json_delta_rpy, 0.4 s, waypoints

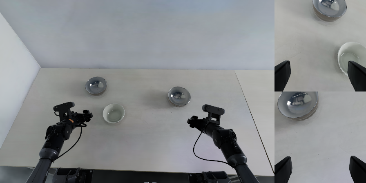R 251 -288 177, 61 3 -79, -19 -97 -18, 78. L 266 305 198, 67 1 -74, 22 -96 18, 79. Camera -88 4 936, 56 2 -83, 2 -100 -1

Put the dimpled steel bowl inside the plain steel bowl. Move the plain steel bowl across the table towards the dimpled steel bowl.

{"right": {"position": {"x": 57.3, "y": 8.5, "z": -12.3}, "rotation": {"roll": 6.7, "pitch": 16.6, "yaw": -14.1}, "grip": 0.64}, "left": {"position": {"x": 75.1, "y": 5.5, "z": -20.1}, "rotation": {"roll": -10.1, "pitch": 17.1, "yaw": 14.6}, "grip": 0.65}}
